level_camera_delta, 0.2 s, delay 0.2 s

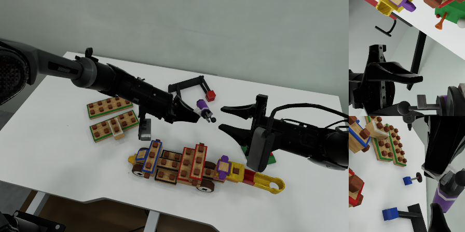R 122 422 287, -80 29 52, 4 -84 54, 40. L 48 446 309, 89 43 -15, -8 49 87, 7. Camera 643, 0 82 57, 100 0 0

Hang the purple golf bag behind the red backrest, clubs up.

R500500500500500500499 L508497490493502497493
